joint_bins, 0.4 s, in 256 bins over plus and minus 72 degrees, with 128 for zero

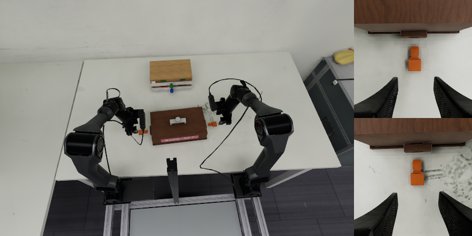R joints 6 101 -64 14 57 -94, 312 -212 70, -2 21 -98, 100 6 0, 52. L joints -8 94 -55 -15 54 88, 282 217 74, 1 -21 -98, -100 -6 0, 46. Camera -171 18 954, 49 -1 -87, -5 -100 -1

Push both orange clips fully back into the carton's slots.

129 130 129 129 125 128 109 127 130 130 127 124 129 119
